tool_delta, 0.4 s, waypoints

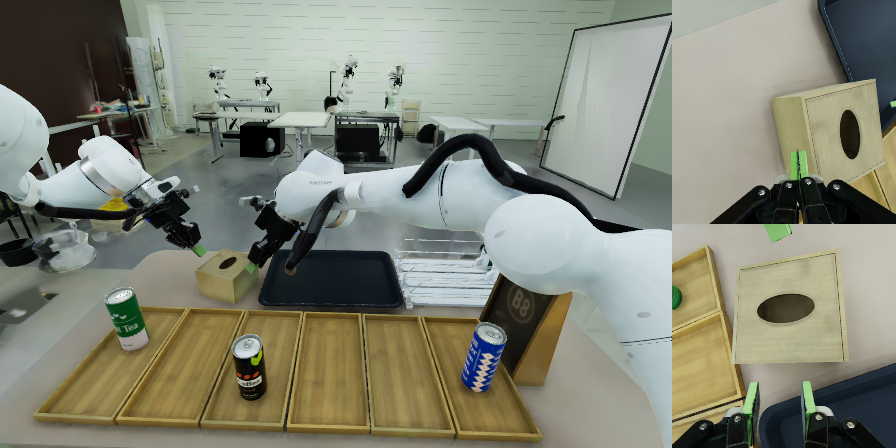R -198 460 674, -54 84 -5, 32 26 91, 37. L -366 456 731, 54 84 4, 78 -48 -41, 1. Camera 558, 1 44 90, 100 -2 0

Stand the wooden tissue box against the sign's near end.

R490512541500500500500 L490490540500500500499
